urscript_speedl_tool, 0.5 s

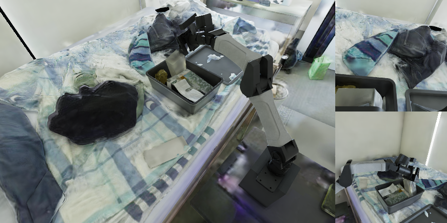R 76 521 885, -54 42 73, 71 -23 67, 74. Camera 722, -3 76 65, 100 4 0

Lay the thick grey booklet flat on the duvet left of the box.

speedl(in_tool([-0.025, 0.053, 0.004, -0.10, -0.01, 0.03]), a=5)
rq_move(1)
